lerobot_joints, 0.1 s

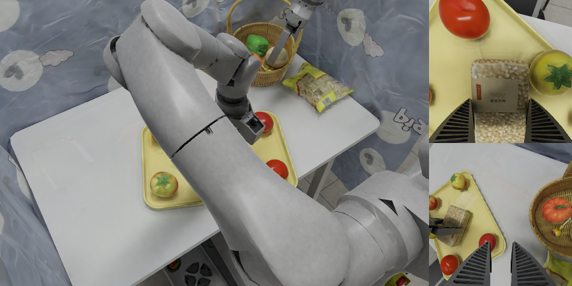R joints 46 -43 -144 -81 103 -57 35, 549 -231 213, 8 35 -93, 54 -80 -26, 37. L joints -31 8 137 -101 -18 -1 -46, 448 11 51, 8 2 -100, -23 97 1, 94. Camera -46 379 906, 50 -34 -80, -56 -83 0
{"right_j1.pos": 45.7, "right_j2.pos": -43.5, "right_j3.pos": -143.8, "right_j4.pos": -81.0, "right_j5.pos": 103.0, "right_j6.pos": -57.0, "right_j7.pos": 34.6, "right_grip.pos": 31, "left_j1.pos": -31.3, "left_j2.pos": 8.5, "left_j3.pos": 137.4, "left_j4.pos": -100.9, "left_j5.pos": -17.6, "left_j6.pos": -0.6, "left_j7.pos": -46.5, "left_grip.pos": 78}

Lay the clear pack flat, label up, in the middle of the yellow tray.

{"right_j1.pos": 45.7, "right_j2.pos": -43.5, "right_j3.pos": -143.8, "right_j4.pos": -81.0, "right_j5.pos": 103.0, "right_j6.pos": -57.0, "right_j7.pos": 34.6, "right_grip.pos": 32, "left_j1.pos": -30.6, "left_j2.pos": 8.1, "left_j3.pos": 137.6, "left_j4.pos": -100.6, "left_j5.pos": -17.4, "left_j6.pos": 0.1, "left_j7.pos": -46.0, "left_grip.pos": 69}
